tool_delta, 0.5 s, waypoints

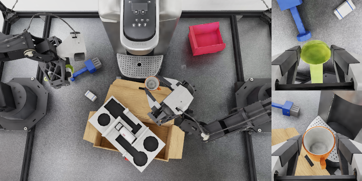R 39 608 190, -60 34 72, 72 -16 68, 45. L -240 659 258, 14 99 7, 25 3 -97, 41. Camera 815, -2 96 27, 100 2 0

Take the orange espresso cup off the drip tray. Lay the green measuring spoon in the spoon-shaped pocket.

R521493458521515483488 L515555482496502530490
